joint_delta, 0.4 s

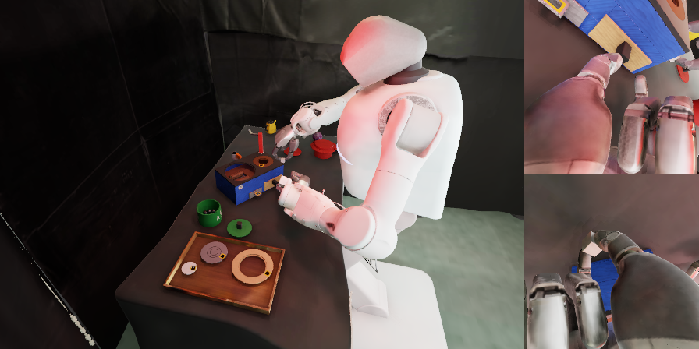R joints 42 -56 29 108 -117 28 -27, 417 -177 46, 0 0 -100, -100 -6 0, 15, tips -41 -83 195, -40 -106 195, -24 -78 95, -3 -79 90, 15 -86 80. L joints 24 -44 33 98 97 -37 -15, 372 17 55, 81 -56 -18, -57 -82 0, 27, tips -47 77 195, -46 113 195, -26 77 97, -6 78 92, 12 85 81. Camera 159 968 784, 24 -78 -58, -95 -30 0

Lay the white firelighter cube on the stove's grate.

R531496505490510512526485r500500500 L500500500500500500500503t500501500i500500500r500500500
